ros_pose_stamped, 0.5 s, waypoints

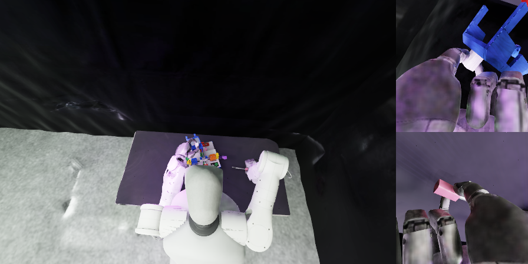R 431 -313 48, 0 -6 -100, -98 21 -1, 16, tips -37 -83 196, -34 -105 195, -18 -75 99, 1 -78 91, 19 -87 80. L 483 61 261, 51 -70 -50, 83 56 5, 18, tips -41 82 195, -40 109 195, -17 75 101, 3 76 93, 21 82 84. Camera -86 36 1324, 53 2 -85, 8 -100 2
right_pose: {position: {x: 0.4309, y: -0.3135, z: 0.0475}, orientation: {x: 0.628, y: -0.778, z: 0.021, w: 0.019}}
right_gripper: {position: 0.0158}
right_thumb: {thumb_x: -0.0365, thumb_y: -0.0831, thumb_z: 0.1958}
right_index: {index_x: -0.0337, index_y: -0.1050, index_z: 0.1949}
right_middle: {middle_x: -0.0176, middle_y: -0.0747, middle_z: 0.0989}
right_ring: {ring_x: 0.0011, ring_y: -0.0783, ring_z: 0.0905}
right_little: {little_x: 0.0193, little_y: -0.0868, little_z: 0.0801}
left_pose: {position: {x: 0.4832, y: 0.0606, z: 0.2611}, orientation: {x: 0.418, y: 0.759, z: -0.212, w: 0.451}}
left_gripper: {position: 0.0181}
left_thumb: {thumb_x: -0.0410, thumb_y: 0.0824, thumb_z: 0.1948}
left_index: {index_x: -0.0402, index_y: 0.1093, index_z: 0.1955}
left_middle: {middle_x: -0.0166, middle_y: 0.0748, middle_z: 0.1008}
left_ring: {ring_x: 0.0028, ring_y: 0.0755, ring_z: 0.0927}
left_little: {little_x: 0.0206, little_y: 0.0825, little_z: 0.0841}

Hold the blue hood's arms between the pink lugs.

right_pose: {position: {x: 0.4308, y: -0.3135, z: 0.0474}, orientation: {x: 0.628, y: -0.778, z: 0.021, w: 0.019}}
right_gripper: {position: 0.0094}
right_thumb: {thumb_x: -0.0366, thumb_y: -0.0826, thumb_z: 0.1960}
right_index: {index_x: -0.0337, index_y: -0.1052, index_z: 0.1950}
left_pose: {position: {x: 0.4516, y: -0.0009, z: 0.1905}, orientation: {x: 0.465, y: 0.727, z: -0.227, w: 0.451}}
left_gripper: {position: 0.0100}
left_thumb: {thumb_x: -0.0412, thumb_y: 0.0819, thumb_z: 0.1950}
left_index: {index_x: -0.0404, index_y: 0.1097, index_z: 0.1957}
